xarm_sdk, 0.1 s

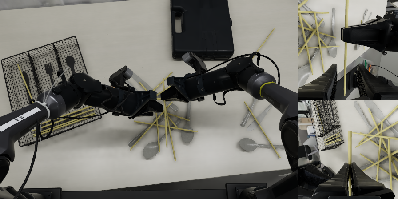R 288 -68 138, 1 78 -63, 1 -63 -78, 4. L 239 -30 164, -1 -78 -62, -1 -62 78, 31. Camera -2 0 849, 37 -3 -93, -3 -100 2
right.set_servo_cartesian([287.8, -67.9, 137.6, -129.1, -0.7, 0.0])
right.set_gripper_position(31)
left.set_servo_cartesian([238.7, -30.4, 163.8, 128.4, -0.3, -0.8])
left.set_gripper_position(264)

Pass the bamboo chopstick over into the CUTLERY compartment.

right.set_servo_cartesian([288.8, -68.0, 132.5, -128.9, -0.2, -0.7])
right.set_gripper_position(0)
left.set_servo_cartesian([239.8, -45.4, 145.2, 128.6, -0.4, -0.4])
left.set_gripper_position(275)
